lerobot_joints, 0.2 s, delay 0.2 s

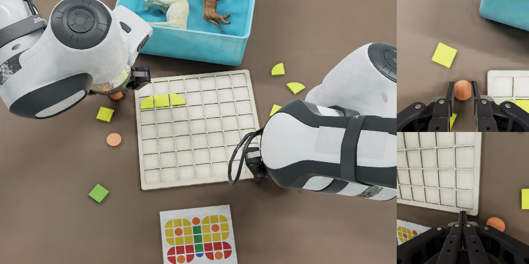R joints 7 0 31 -147 41 152 -6, 354 -75 18, -4 36 -93, 17 -92 -36, 0. L joints -10 7 -18 -139 34 158 -66, 503 187 18, 30 5 -95, 19 -98 1, 24. Camera -2 1 860, 46 3 -89, 7 -100 0
{"right_j1.pos": 7.4, "right_j2.pos": 0.5, "right_j3.pos": 30.6, "right_j4.pos": -146.6, "right_j5.pos": 40.9, "right_j6.pos": 152.4, "right_j7.pos": -6.1, "right_grip.pos": 0, "left_j1.pos": -10.3, "left_j2.pos": 7.2, "left_j3.pos": -18.4, "left_j4.pos": -138.6, "left_j5.pos": 33.7, "left_j6.pos": 158.1, "left_j7.pos": -65.8, "left_grip.pos": 27}

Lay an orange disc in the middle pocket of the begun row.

{"right_j1.pos": 7.3, "right_j2.pos": 2.4, "right_j3.pos": 30.5, "right_j4.pos": -146.0, "right_j5.pos": 40.6, "right_j6.pos": 152.5, "right_j7.pos": -6.4, "right_grip.pos": 0, "left_j1.pos": -12.7, "left_j2.pos": 8.0, "left_j3.pos": -22.5, "left_j4.pos": -129.6, "left_j5.pos": 16.9, "left_j6.pos": 146.1, "left_j7.pos": -67.2, "left_grip.pos": 0}
